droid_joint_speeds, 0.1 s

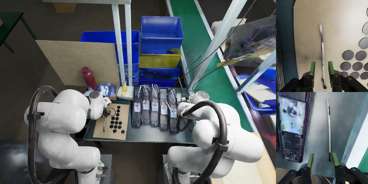R joints -5 -13 -12 -164 -5 152 -26, 340 -412 97, 1 0 -100, 26 -97 0, 38. L joints 0 2 -8 -161 2 163 -6, 366 259 37, 0 0 -100, -2 -100 0, 26. Camera -140 -10 1197, 54 -1 -84, 0 -100 1

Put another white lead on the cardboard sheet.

[-0.01, 0.43, 0.09, 0.02, 0.30, 0.41, -0.20, 0.56, 0.07, -0.79, 0.34, -0.10, 0.06, -0.50, 0.33, 0.69]
